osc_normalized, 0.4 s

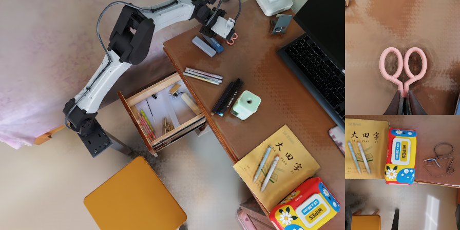R 275 -350 331, 52 0 -86, 2 -100 1, 98. L 632 304 29, 54 -41 -74, -84 -27 -47, 7. Camera 137 -5 786, 16 21 -96, 79 -61 0

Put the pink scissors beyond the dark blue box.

[0.000, 0.000, 0.000, 0.000, 0.000, 0.000, -1.00, 0.004, 0.004, 0.012, -0.001, -0.002, -0.001, 1.00]
